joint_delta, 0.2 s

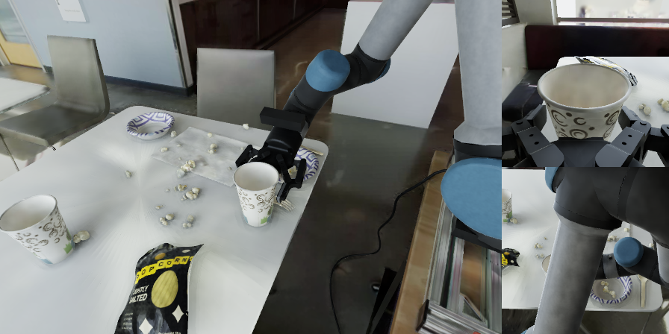R joints -203 -64 128 -97 -34 -152, 407 193 70, -11 95 -31, 99 11 1, 85. Camera 173 535 457, 47 -64 -62, -83 -56 -4

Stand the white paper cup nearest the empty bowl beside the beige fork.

R481507489521484483501
